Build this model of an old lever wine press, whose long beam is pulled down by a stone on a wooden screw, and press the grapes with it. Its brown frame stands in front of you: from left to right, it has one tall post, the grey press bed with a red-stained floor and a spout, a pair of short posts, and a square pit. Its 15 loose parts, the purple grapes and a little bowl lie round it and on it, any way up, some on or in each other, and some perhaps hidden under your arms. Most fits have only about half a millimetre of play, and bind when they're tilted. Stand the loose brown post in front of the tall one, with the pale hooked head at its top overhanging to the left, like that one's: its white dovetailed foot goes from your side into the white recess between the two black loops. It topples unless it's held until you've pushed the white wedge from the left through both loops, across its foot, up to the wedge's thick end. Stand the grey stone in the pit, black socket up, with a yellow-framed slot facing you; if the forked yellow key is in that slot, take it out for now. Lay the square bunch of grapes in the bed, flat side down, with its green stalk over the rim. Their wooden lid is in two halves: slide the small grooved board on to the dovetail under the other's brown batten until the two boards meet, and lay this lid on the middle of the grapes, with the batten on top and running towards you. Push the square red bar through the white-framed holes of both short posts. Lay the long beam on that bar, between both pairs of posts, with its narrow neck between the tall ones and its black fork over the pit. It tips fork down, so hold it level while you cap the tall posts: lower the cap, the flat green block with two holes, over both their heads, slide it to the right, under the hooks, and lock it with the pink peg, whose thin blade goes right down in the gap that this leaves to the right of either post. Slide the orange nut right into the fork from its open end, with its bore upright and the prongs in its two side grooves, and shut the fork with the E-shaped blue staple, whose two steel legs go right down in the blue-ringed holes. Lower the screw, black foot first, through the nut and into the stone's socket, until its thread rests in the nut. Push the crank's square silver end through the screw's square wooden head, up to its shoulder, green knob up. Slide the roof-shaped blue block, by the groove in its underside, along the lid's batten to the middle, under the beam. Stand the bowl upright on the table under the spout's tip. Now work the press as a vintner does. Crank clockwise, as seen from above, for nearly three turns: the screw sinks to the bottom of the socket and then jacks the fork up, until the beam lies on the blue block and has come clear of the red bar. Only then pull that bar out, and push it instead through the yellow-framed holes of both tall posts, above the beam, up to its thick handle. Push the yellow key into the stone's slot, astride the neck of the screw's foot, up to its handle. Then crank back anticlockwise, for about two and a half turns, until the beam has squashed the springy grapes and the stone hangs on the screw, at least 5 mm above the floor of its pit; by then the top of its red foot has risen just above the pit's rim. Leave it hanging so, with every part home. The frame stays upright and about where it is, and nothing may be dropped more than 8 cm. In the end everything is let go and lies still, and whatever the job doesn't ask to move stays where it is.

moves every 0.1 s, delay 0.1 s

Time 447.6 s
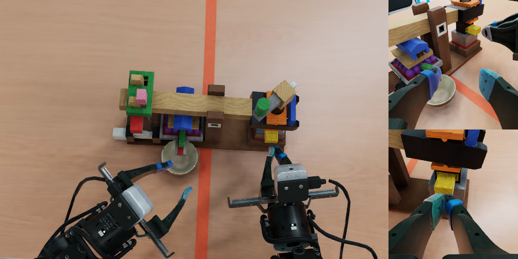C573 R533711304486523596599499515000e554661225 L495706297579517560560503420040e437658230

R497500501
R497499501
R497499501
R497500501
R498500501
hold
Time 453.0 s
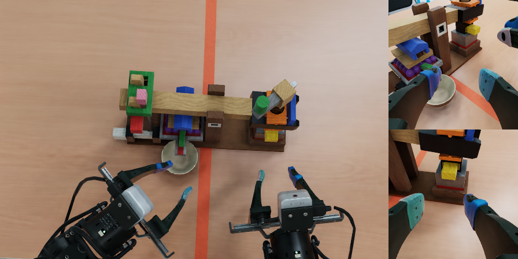C573 R533708294486523596599500515039e557657216 L495706297579517560560503420040e437658230

hold
hold
hold
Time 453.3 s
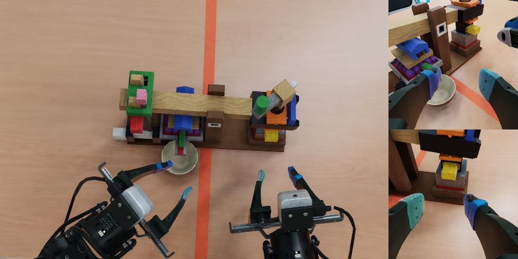C573 R533708294486523596599500515039e557657216 L495706297579517560560503420040e437658230

done
